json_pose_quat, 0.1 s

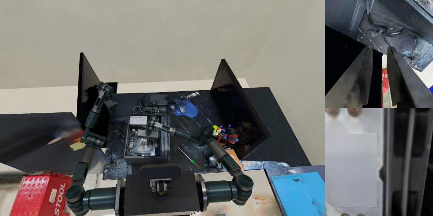R 441 93 169, 23 16 -96, -10 -98 -18, 69. L 583 326 342, 0 2 -100, -88 -48 -1, 14. Camera -122 2 1393, 56 -3 -83, -6 -100 0
{"right": {"position": [0.441, 0.093, 0.169], "rotation": [0.086, -0.988, 0.061, -0.113], "gripper": 0.069}, "left": {"position": [0.583, 0.326, 0.342], "rotation": [0.008, -0.860, 0.510, 0.004], "gripper": 0.014}}

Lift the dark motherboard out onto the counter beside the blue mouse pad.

{"right": {"position": [0.443, 0.093, 0.177], "rotation": [0.085, -0.988, 0.060, -0.116], "gripper": 0.028}, "left": {"position": [0.584, 0.329, 0.342], "rotation": [0.006, -0.860, 0.510, 0.003], "gripper": 0.013}}
